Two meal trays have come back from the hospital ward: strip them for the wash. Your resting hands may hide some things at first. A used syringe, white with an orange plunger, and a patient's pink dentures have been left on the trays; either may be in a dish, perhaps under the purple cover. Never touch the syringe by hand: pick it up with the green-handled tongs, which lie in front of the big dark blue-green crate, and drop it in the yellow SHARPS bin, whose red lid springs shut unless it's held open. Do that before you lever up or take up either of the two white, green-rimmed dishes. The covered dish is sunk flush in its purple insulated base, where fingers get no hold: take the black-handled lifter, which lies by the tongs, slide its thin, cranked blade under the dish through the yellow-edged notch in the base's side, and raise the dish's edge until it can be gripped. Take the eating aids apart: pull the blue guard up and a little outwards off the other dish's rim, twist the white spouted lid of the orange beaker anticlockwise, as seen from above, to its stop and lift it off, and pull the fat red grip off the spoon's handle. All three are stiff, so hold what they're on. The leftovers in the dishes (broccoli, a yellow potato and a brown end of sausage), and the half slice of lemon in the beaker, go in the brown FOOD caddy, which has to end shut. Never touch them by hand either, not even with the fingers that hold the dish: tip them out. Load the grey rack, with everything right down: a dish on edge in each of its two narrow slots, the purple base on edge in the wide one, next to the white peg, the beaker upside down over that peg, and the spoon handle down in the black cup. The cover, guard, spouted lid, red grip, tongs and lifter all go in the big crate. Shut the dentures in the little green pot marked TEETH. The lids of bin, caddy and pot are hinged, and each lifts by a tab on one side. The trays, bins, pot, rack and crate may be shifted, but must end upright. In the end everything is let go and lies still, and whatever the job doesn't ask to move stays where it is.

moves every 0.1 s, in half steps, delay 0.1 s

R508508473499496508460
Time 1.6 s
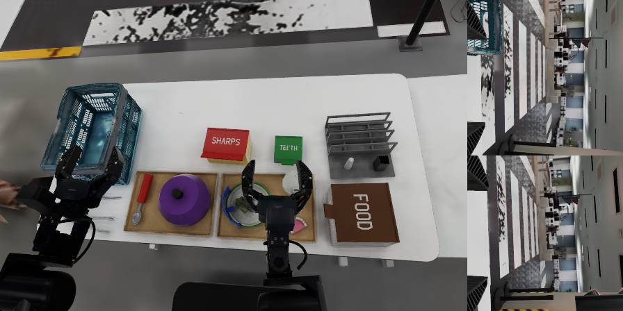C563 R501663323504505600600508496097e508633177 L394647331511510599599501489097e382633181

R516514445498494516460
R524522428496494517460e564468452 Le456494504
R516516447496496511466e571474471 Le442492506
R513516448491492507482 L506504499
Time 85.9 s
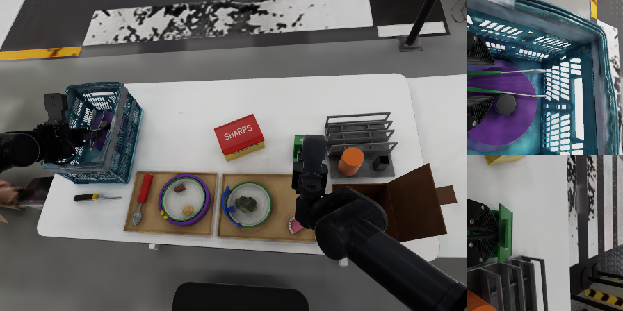C563 R524694339511562578599500485000e563615227 L346700369485581557599514505040e344591270

R509470563
R510480565e482510529
R510490565e474516530
R512496567
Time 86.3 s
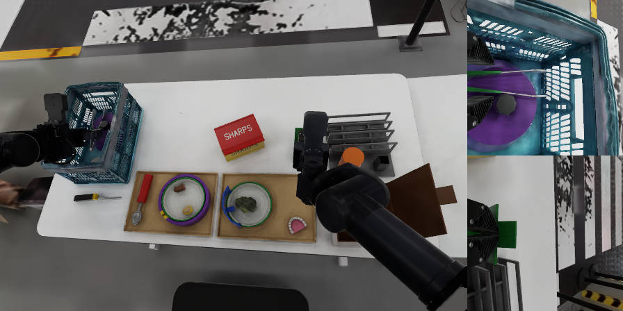C563 R526689352511562578599500486000e560615234 L346700369485581557599514505040e344591270

R510498541
R507498517
R496494474498494498540
R488488443496490499540
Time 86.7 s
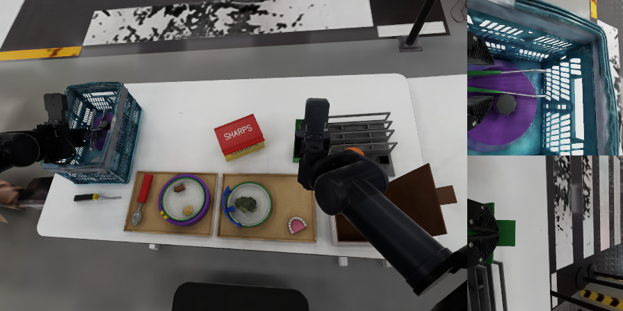C563 R527689356511561578599500486003e559616236 L346700369485581557599514505040e344591270

R486486431494490499540
R480502430490484499540
R480512430490480497531
R481520426488478498520
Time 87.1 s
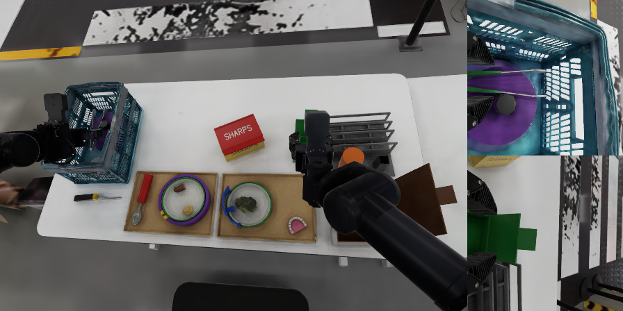C563 R524688344505565576600499495054e565611230 L346700369485581557599514505040e344591270

R485516450492486499508
R489514453492486497500
R481516440490482497500
R483520428486478498500
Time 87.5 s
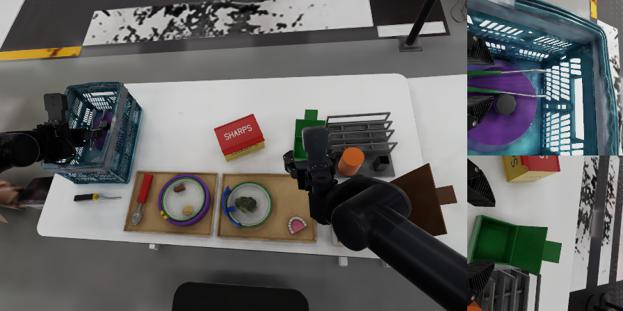C563 R521691333497570571600497507067e569606227 L346700369485581557599514505040e344591270

R487514449490486499500
R489514451492486497500e510488482
R481518438490482497500
R481522426488480498500
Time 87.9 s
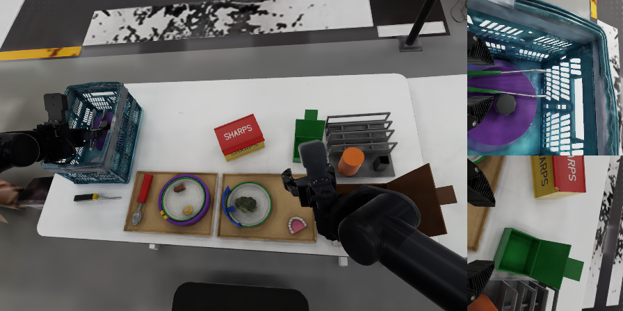C563 R518694321490575565598497519067e572602224 L346700369485581557599514505040e344591270

R489512453492486499500
R487514449490486499500
R485516440490482497500
R482520430488480498500
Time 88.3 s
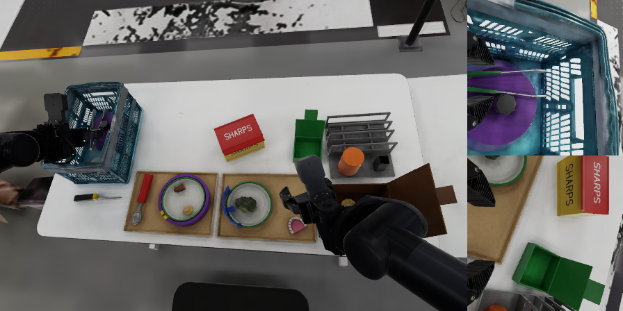C563 R515697308483580557595497532067e575598221 L346700369485581557599514505040e344591270

R487514449492486499500
R490510459494488499500
R490512461494488499500
R491512463492490499500
